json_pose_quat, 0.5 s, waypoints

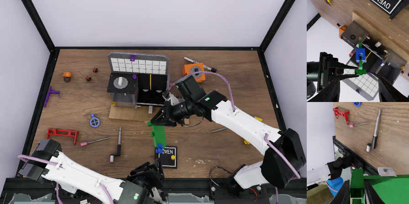R 200 12 205, -9 78 -62, 6 -61 -79, 14. L 45 19 210, 81 -30 -51, -8 79 -60, 43. Camera -178 25 979, 51 -1 -86, 0 -100 1
{"right": {"position": [0.200, 0.012, 0.205], "rotation": [0.437, -0.898, -0.045, 0.026], "gripper": 0.014}, "left": {"position": [0.045, 0.019, 0.210], "rotation": [0.420, -0.179, 0.849, -0.267], "gripper": 0.043}}

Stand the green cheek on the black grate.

{"right": {"position": [0.201, 0.013, 0.207], "rotation": [0.440, -0.896, -0.048, 0.021], "gripper": 0.000}, "left": {"position": [0.088, 0.004, 0.181], "rotation": [0.412, -0.179, 0.852, -0.270], "gripper": 0.042}}
